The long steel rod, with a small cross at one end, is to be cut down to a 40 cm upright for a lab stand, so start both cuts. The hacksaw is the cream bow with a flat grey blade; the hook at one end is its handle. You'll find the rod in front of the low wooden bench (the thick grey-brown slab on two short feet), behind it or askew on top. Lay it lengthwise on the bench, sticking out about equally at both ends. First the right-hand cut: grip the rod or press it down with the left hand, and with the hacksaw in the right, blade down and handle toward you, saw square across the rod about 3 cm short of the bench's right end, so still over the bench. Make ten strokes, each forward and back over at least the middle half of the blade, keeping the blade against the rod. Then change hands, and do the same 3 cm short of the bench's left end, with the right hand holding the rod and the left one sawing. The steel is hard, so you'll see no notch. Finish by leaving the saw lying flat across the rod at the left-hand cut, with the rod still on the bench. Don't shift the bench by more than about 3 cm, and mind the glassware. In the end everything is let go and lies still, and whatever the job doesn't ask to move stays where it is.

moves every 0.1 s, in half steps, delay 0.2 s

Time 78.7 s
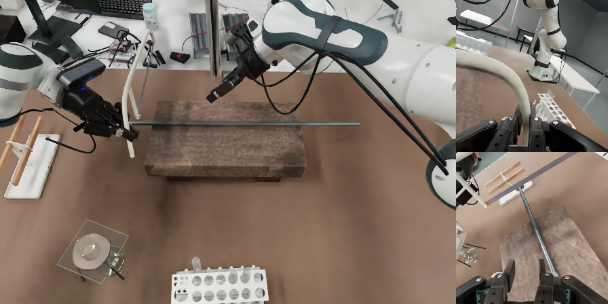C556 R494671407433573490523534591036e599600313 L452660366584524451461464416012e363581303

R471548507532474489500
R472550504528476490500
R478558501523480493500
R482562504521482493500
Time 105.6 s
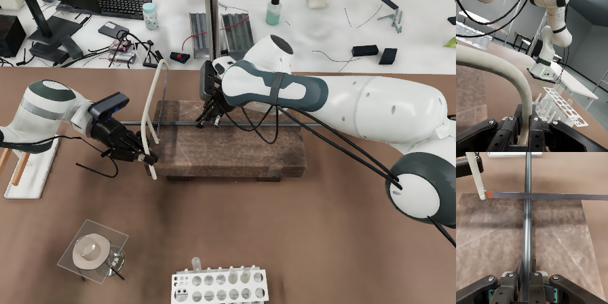C556 R485699408443582500500499600014e590611315 L459685366585516449460457419011e362593316

L500490352
L498490336
L500488342
L501490377
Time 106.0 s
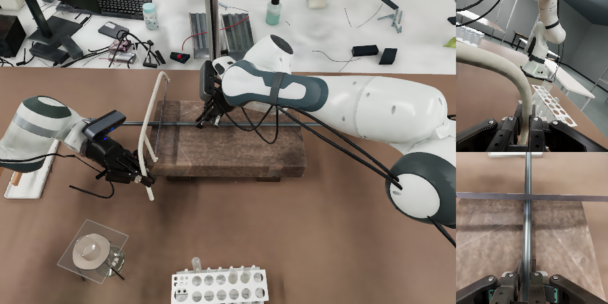C556 R485699408443582500499500600014e590611315 L459685341584517449460457419011e363584307

L502492405
L500494484
L500496535
L500500600
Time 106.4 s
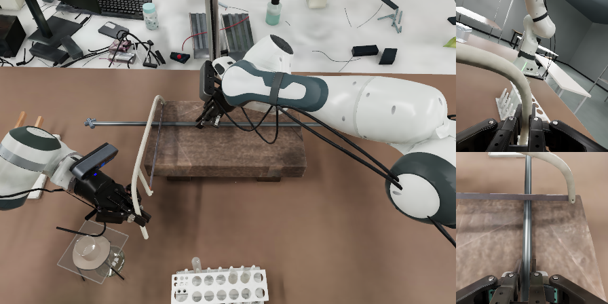C556 R485699408443582500499500600014e590611315 L460684322584517449460457419011e365577297

L500506627
L500506631
L500504621
L502502602
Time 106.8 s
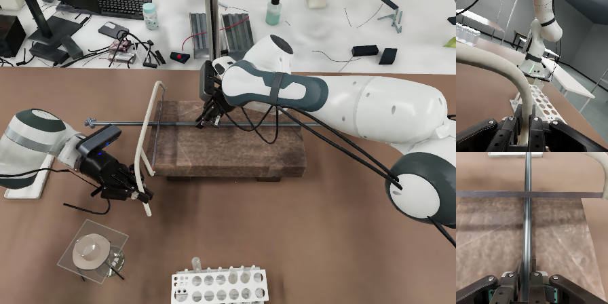C556 R485699408443582500499500600014e590611315 L459685345585516450460457419011e363584307

L501502596
L500502572
L500502555
L500500500
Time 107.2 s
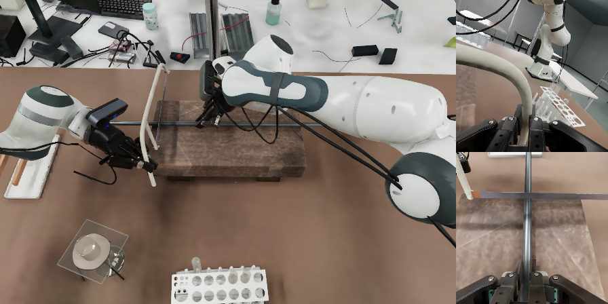C556 R485699408443582500500499600014e590611315 L459685363585516449460457419011e361593316

L501500457
L501496393
L500490352
L501490338
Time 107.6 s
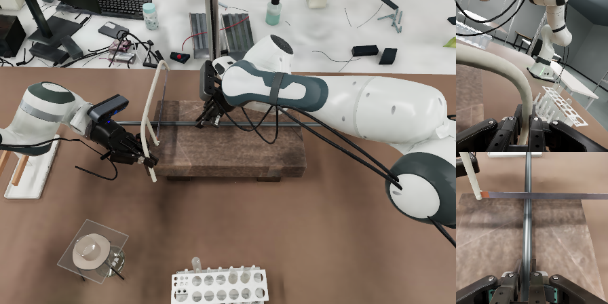C556 R485699408443582500499500600014e590611315 L459685357584516449459457419011e362591313

L500490344
L501490377
L499490404
L501492457
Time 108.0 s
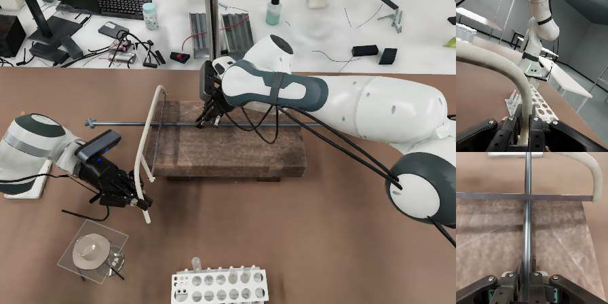C556 R485699408443582500499500600014e590611315 L460684327584517449460457420011e365579300

L501494485
L501494504
L500496502
L500496502
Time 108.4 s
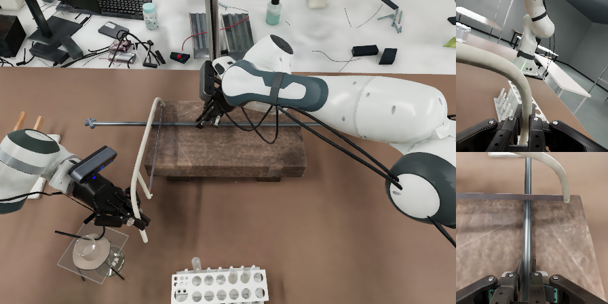C556 R485699408443582500499500600014e590611315 L460683321584517449460457419011e366575293

L500496502
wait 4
L511502512507500521490
L522506524513498540490
L524504534512500546490
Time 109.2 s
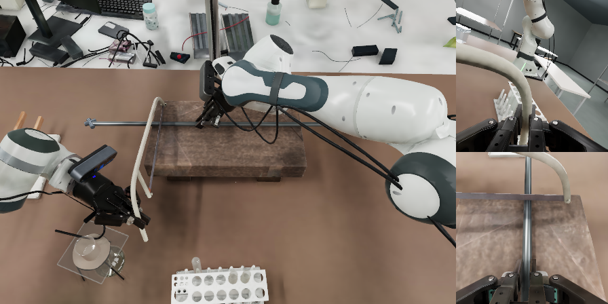C556 R485699408443582500499500600014e590611315 L460684322584519449461456419011e367574291

L517502529506502536490
L503516540501502533490
L507516550502500536490
L514514544503502540490
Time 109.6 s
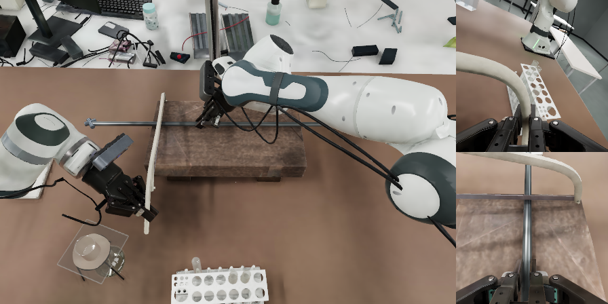C556 R485699408443582500499500600014e590610315 L463685329574546450475451417011e371572285

L512518546503502542490
L508522554504502544490
L506524556504502546490
L508526535504502546490
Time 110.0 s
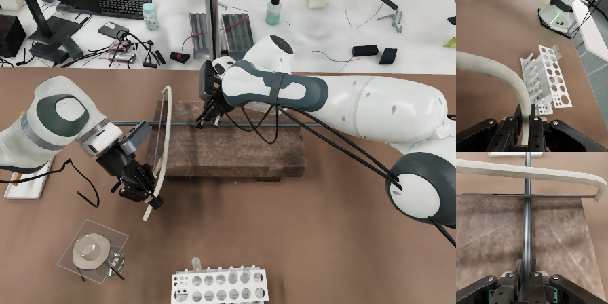C556 R485699408443582500499500600014e590610315 L465689338556567450490446416011e374574290

L506528517504502546490
L505530503507500548490
L503530503507500548490
L501532504506500546490
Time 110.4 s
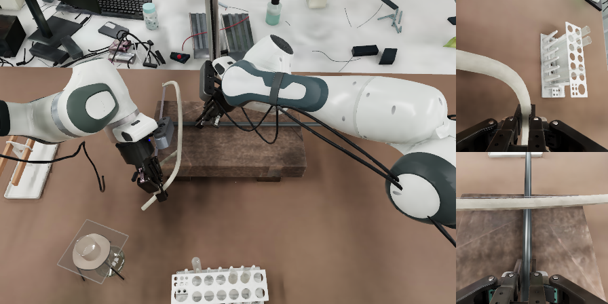C556 R485699408443582500499500600014e590610315 L466694342530583452507448415011e379578296

L499532504506500544490
L497532507507500541490
L497532507507500539490
L497528507506498536490
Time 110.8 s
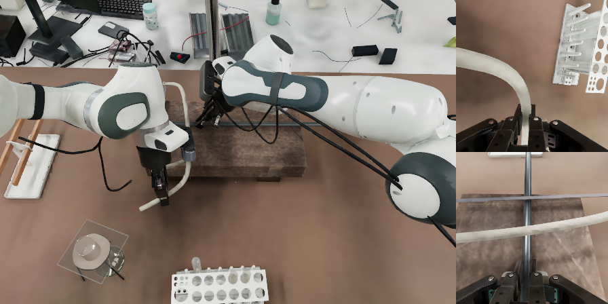C556 R485699408443582500499500600014e590610315 L466701342502590456523457413011e386583300

L497528507505498534490
L497524507506500527490
L497520507505500523490
L501510506503500512490
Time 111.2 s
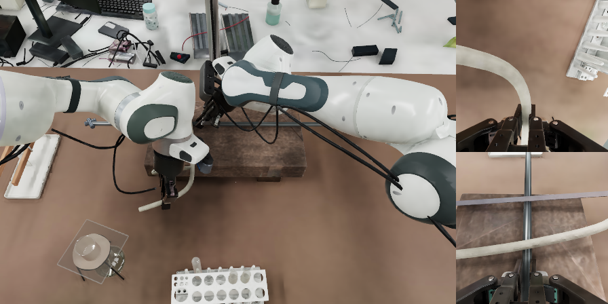C556 R485699408443582500499500600014e590610315 L465707342481589459534467412011e394590304

L501502504
hold
hold
hold
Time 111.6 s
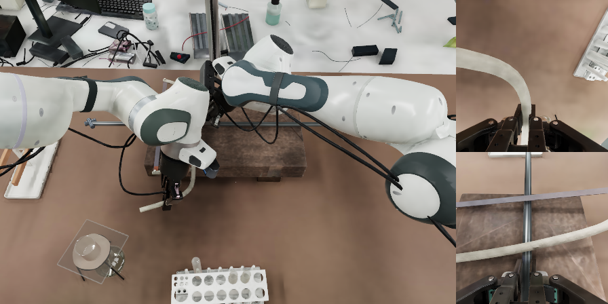C556 R485699408443582500499500600014e590610315 L465709343476588459536469412011e397593306

L500498502502500500514
L500498500502500500512
L500498500500500500512
L499502496
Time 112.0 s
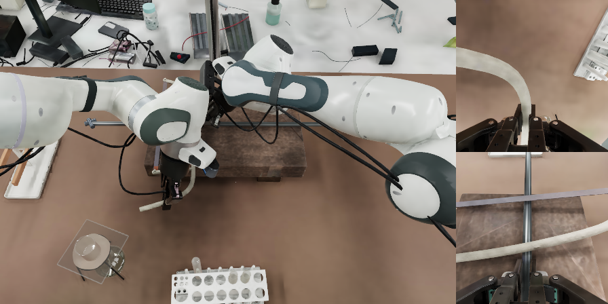C556 R485699408443582500499500600014e590610315 L465708343476589460536470412020e397593305

L500504498
hold
hold
hold
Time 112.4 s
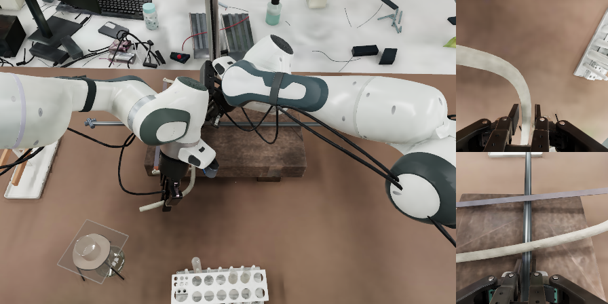C556 R485699408443582500499500600014e590610315 L465708343476588460536470412024e397592305

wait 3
L503484505
L509470512
R500500500500500500522 L508444519
R500500500500500500522 L504430520
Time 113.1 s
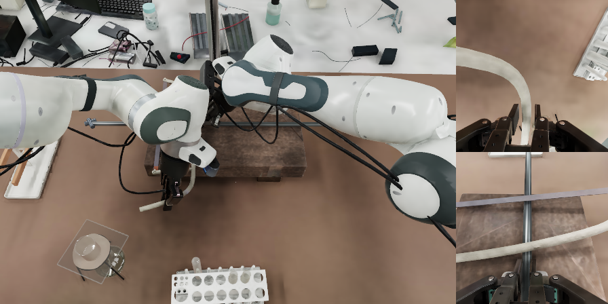C556 R485699408443582500499500600014e590611315 L466706344476588460536470412024e397592305

R508488500500500500522 L476416503
R518476496498500498513 L450410489
R531450493 L436418477500500500536
R543438490 L439428477502500500536
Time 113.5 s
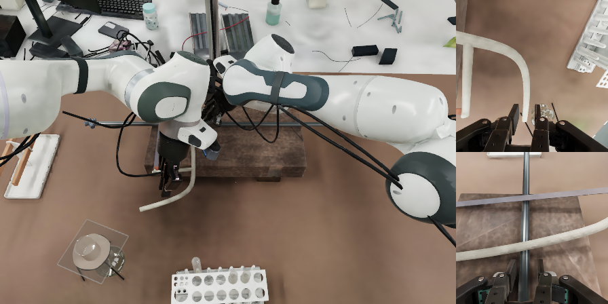C556 R486697409443582500500499600036e591608315 L462690346476588460536469412024e394588301

R551424480 L452446478500500500533
R553420472 L457452481500500500523
R550420466500500500524 L464460485500500500514
R546426467500500500524 L468466487
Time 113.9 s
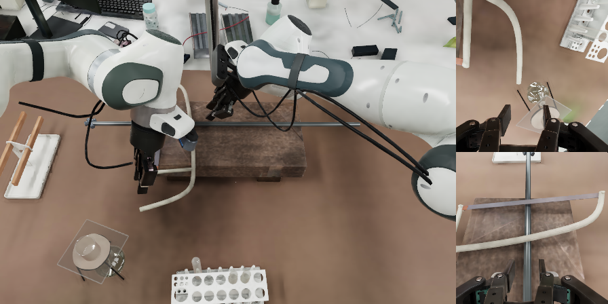C556 R496682407443582500500500600036e597598310 L452677342476588460536470412055e387578292

R539442471498500500521 L483482489
R534448476498498500511 L493496495
R529458481 L500504498
R522464481
